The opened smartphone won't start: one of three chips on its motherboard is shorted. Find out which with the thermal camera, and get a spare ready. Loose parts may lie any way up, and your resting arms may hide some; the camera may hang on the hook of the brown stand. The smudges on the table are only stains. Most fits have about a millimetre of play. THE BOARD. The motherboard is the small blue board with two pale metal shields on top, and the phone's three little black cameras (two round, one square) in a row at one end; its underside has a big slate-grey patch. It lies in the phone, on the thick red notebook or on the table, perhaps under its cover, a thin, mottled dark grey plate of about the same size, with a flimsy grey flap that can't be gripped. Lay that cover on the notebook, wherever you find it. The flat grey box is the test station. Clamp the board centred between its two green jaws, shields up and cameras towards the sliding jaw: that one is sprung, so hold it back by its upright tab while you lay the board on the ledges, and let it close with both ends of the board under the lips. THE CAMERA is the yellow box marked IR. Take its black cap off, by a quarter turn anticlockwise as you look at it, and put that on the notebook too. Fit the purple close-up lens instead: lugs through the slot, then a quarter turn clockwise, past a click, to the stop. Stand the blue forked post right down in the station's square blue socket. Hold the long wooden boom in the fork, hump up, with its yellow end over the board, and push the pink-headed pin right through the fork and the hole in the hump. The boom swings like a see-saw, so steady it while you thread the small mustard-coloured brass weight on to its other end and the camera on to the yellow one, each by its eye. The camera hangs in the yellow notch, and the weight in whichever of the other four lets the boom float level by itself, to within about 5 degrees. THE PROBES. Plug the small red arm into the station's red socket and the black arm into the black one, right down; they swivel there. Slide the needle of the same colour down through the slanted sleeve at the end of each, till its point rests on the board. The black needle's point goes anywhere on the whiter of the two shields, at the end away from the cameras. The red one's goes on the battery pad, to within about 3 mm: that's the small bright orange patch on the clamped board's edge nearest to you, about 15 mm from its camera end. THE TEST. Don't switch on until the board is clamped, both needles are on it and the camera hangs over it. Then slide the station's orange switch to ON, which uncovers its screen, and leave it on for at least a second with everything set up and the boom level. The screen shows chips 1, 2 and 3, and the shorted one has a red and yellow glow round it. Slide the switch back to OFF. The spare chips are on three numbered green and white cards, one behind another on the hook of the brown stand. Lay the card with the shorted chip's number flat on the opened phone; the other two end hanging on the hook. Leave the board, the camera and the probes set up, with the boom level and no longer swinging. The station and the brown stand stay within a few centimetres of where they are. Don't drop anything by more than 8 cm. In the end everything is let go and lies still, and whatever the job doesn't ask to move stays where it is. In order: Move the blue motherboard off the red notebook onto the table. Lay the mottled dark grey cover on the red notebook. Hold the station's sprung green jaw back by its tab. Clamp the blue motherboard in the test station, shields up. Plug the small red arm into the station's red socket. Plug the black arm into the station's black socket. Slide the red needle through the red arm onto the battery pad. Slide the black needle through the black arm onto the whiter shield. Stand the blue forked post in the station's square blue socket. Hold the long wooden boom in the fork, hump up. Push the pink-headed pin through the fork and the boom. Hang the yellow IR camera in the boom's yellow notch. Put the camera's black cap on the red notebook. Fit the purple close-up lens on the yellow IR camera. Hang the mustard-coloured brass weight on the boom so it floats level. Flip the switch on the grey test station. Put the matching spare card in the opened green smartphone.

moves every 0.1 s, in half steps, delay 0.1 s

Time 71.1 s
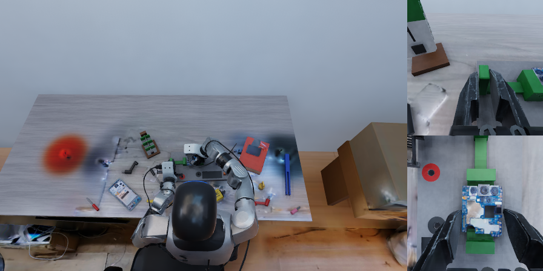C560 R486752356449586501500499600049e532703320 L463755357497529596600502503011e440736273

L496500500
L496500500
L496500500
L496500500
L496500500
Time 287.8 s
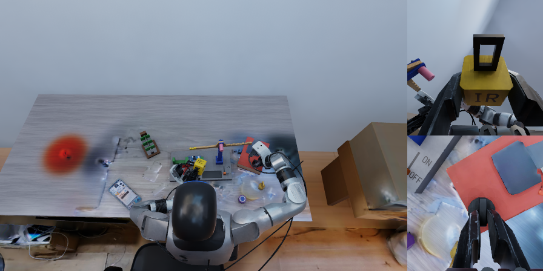C560 R559745350472590534580503560009e575690295 L501702328547420538472445421046e438730294

R511510513505502497492
R512502510505500496492
R511500508
R512500506
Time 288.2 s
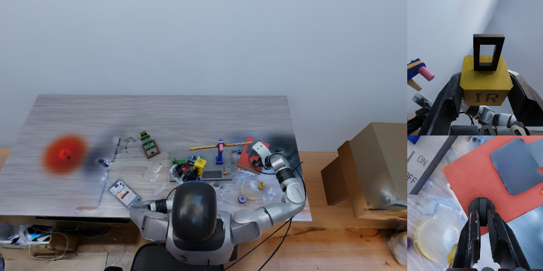C560 R559746351471589535580502560009e575691295 L501702328547420538472445421046e438730294

R512500506
R512500506
R512500506
R512500506
R512500506
R512500506
R509500505
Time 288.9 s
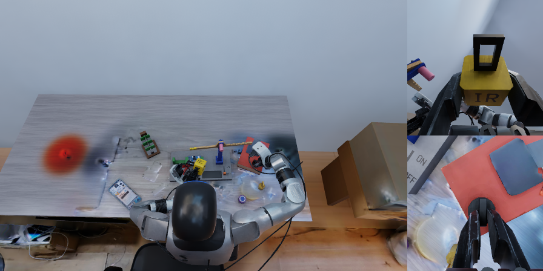C560 R560746351472589535580502560009e575691295 L501702328547420538472445421046e438730294

R508500503
R505500502
R505500502
R505500502
R504500500
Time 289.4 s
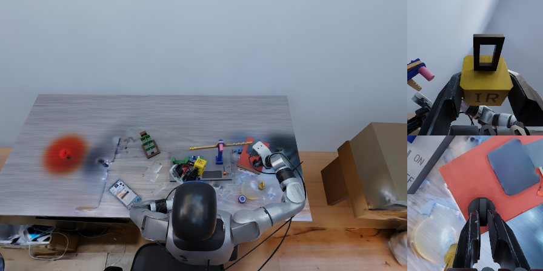C560 R560746351472589535580501560009e575691296 L501702328547420538472445421046e438730294

R504500500
hold
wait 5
R502500499500502500516
R502500499500502500516
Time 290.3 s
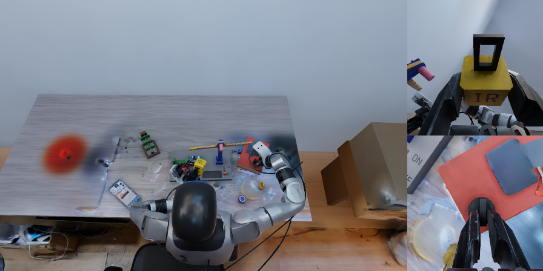C560 R561747351473590536580500560010e575691296 L501702328547420538472445421046e438730294

R499500498501500502512
R495496503
R493494503
R493494503
